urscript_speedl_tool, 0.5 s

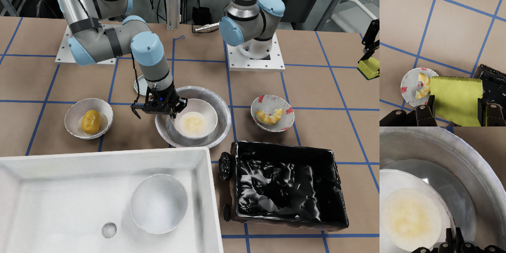R -15 730 469, 22 98 -1, -96 22 15, 7. L 484 431 440, 0 100 0, 36 0 -93, 47. Camera 798, 5 86 50, 100 -6 0

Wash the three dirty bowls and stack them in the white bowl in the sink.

speedl(in_tool([-0.001, -0.006, -0.034, 0.00, 0.00, 0.00]), a=5) # right
rq_move(255) # right
speedl(in_tool([0.000, 0.000, 0.000, 0.00, 0.00, 0.00]), a=5) # left
rq_move(234) # left
